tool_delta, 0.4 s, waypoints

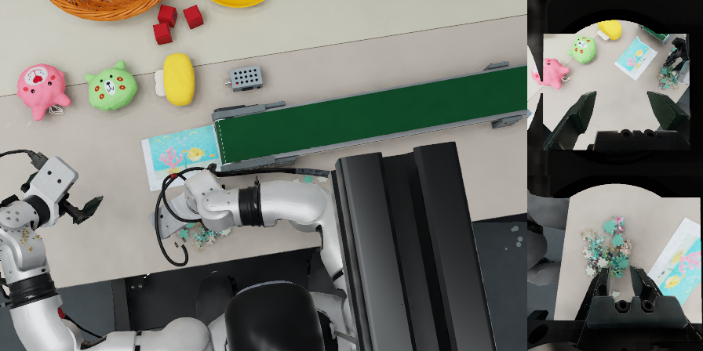R -112 1207 128, -6 100 -5, -52 1 85, 28. L -306 1085 157, 41 77 49, 77 -1 -64, 76. Camera 1240, 0 99 16, 100 0 0

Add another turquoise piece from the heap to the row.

R499505512504501498501 L499500500500500500499
